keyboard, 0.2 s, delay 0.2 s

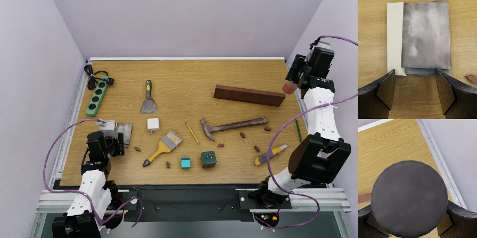R 481 689 602, 32 50 80, 93 0 -37, 54. L -286 913 403, 2 58 81, 100 0 -3, 59. Camera 942, 0 87 50, 100 0 0

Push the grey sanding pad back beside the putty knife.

R> a15 f2 w51 q2 x41 L> d1 r5 w24 i2 x1
